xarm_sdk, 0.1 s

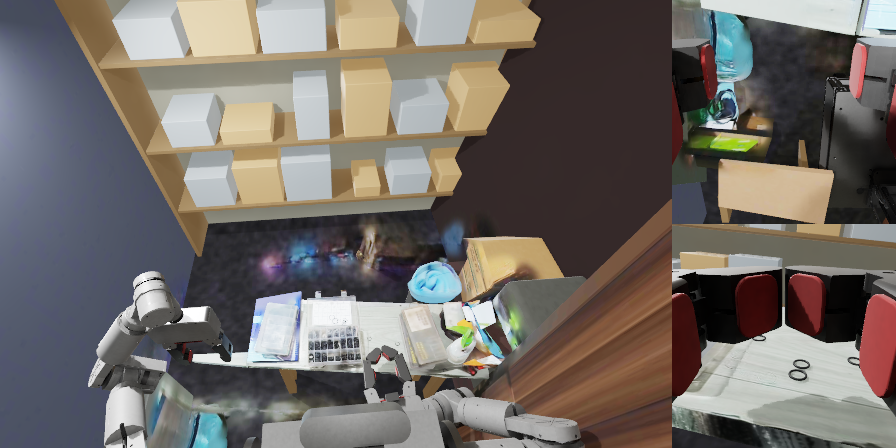R 391 -143 67, 100 7 2, 7 -99 9, 2. L 376 428 144, -1 0 -100, -4 -100 0, 106. Camera -47 22 1266, 65 -3 -76, -7 -100 -2
right.set_servo_cartesian([391.1, -143.4, 66.7, 76.9, -84.9, 107.0])
right.set_gripper_position(17)
left.set_servo_cartesian([376.4, 427.6, 144.3, -179.9, 0.7, -2.3])
left.set_gripper_position(850)

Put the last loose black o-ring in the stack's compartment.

right.set_servo_cartesian([381.3, -158.1, 54.0, 161.2, -89.4, 14.2])
right.set_gripper_position(11)
left.set_servo_cartesian([376.3, 427.6, 144.3, -180.0, 0.7, -2.3])
